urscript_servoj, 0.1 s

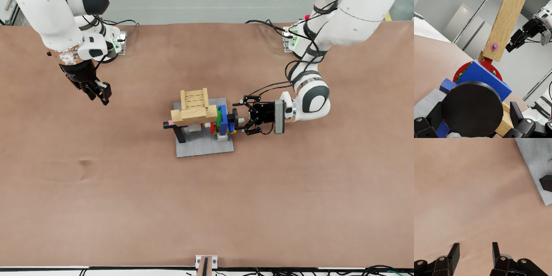R joints -15 -20 38 -135 7 126 -138, 456 -340 303, 16 -6 -99, 40 92 1, 48. L joints -19 29 -2 -131 -113 101 123, 463 114 172, 11 -99 -1, -77 -9 63, 89. Camera 827 30 932, -34 -2 -94, 0 100 -2
servoj([-0.2631, -0.3489, 0.6599, -2.3582, 0.1153, 2.2070, -2.4009]) # right
rq_move(117) # right
servoj([-0.3246, 0.5019, -0.0314, -2.2905, -1.9708, 1.7623, 2.1438]) # left
rq_move(0) # left

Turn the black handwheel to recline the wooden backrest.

servoj([-0.3187, 0.5025, -0.0276, -2.2912, -1.9638, 1.7631, 2.1406]) # left
